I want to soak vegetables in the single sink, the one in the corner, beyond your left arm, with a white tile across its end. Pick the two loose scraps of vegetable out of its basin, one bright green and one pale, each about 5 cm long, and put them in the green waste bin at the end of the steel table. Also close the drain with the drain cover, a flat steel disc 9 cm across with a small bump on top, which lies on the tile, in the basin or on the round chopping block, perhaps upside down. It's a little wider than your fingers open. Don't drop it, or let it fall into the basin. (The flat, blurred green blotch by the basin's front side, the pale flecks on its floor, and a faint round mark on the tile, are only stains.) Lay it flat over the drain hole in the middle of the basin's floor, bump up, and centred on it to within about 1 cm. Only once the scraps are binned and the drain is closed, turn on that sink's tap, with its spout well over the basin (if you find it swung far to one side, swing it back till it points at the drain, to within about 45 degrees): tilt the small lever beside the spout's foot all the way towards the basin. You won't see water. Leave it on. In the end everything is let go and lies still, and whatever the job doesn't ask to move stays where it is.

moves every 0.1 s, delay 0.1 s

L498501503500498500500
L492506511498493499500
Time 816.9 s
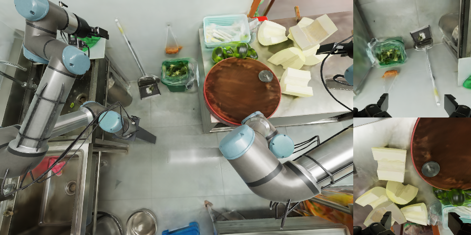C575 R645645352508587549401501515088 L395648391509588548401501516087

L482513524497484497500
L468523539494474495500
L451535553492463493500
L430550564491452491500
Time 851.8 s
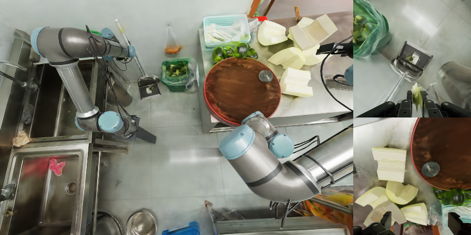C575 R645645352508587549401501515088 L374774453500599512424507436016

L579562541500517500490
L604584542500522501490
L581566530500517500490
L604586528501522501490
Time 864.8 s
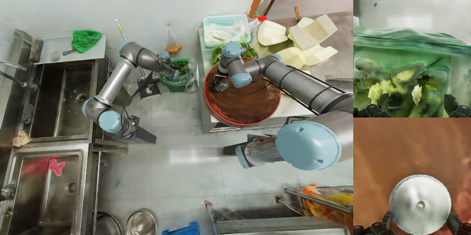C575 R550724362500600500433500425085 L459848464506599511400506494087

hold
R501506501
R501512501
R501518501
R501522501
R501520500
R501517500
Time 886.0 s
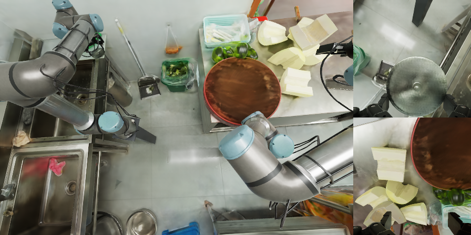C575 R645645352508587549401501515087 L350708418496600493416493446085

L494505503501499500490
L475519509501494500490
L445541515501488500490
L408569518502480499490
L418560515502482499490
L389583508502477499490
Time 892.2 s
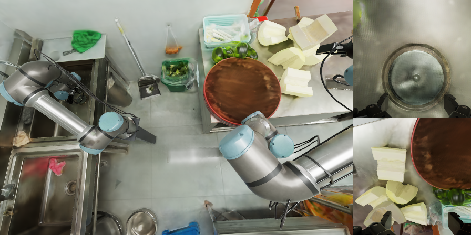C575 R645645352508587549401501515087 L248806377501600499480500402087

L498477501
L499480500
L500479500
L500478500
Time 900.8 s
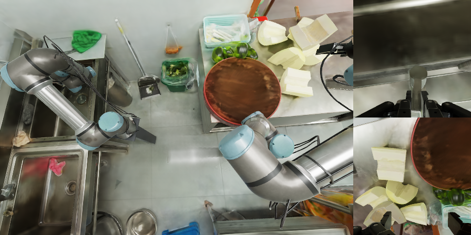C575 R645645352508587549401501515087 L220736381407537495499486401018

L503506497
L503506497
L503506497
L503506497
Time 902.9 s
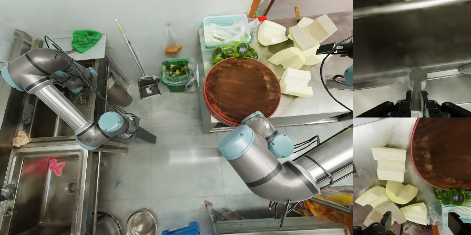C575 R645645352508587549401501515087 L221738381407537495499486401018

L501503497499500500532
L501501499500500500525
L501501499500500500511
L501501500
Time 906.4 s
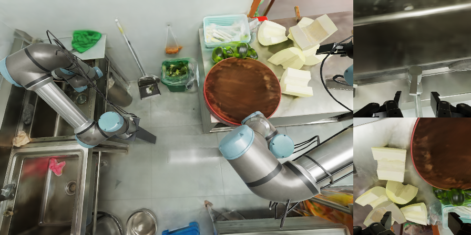C575 R645645352508587549401501515087 L235732381407537495500485401050

hold
hold
hold
hold
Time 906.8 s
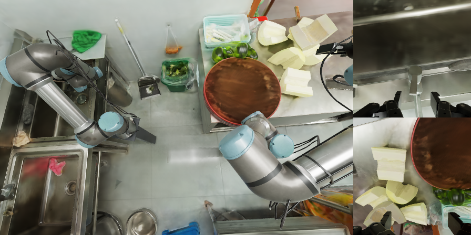C575 R645645352508587549401501515087 L235732381407537494500485401050

hold
hold
hold
hold
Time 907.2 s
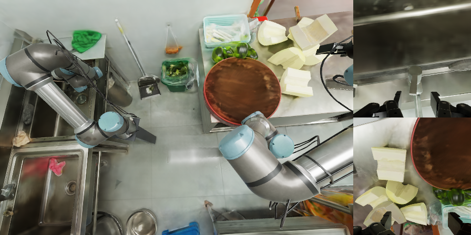C575 R645645352508587549401501515087 L235732381407537495500485401050

done
